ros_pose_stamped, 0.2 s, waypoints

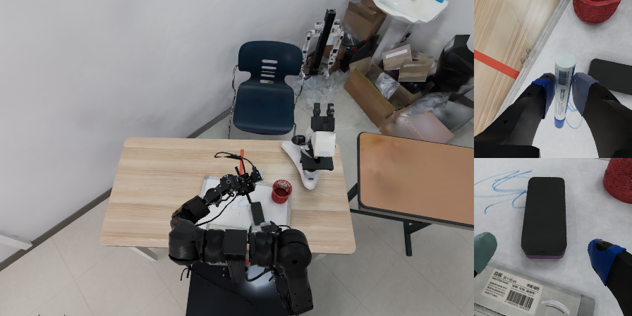R 189 -94 73, 86 20 -47, 23 -97 0, 79. L 329 -46 190, 36 -48 -80, -90 -41 -15, 14. Camera -166 -7 1316, 49 3 -87, 6 -100 0
right_pose: {position: {x: 0.1894, y: -0.0943, z: 0.0726}, orientation: {x: -0.851, y: -0.100, z: -0.512, w: 0.059}}
right_gripper: {position: 0.0791}
left_pose: {position: {x: 0.3290, y: -0.0461, z: 0.1899}, orientation: {x: 0.786, y: -0.533, z: 0.295, w: 0.102}}
left_gripper: {position: 0.0142}

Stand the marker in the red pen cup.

right_pose: {position: {x: 0.1891, y: -0.0941, z: 0.0725}, orientation: {x: -0.851, y: -0.100, z: -0.512, w: 0.059}}
right_gripper: {position: 0.0784}
left_pose: {position: {x: 0.3365, y: -0.0923, z: 0.2164}, orientation: {x: 0.764, y: -0.476, z: 0.398, w: 0.178}}
left_gripper: {position: 0.0000}
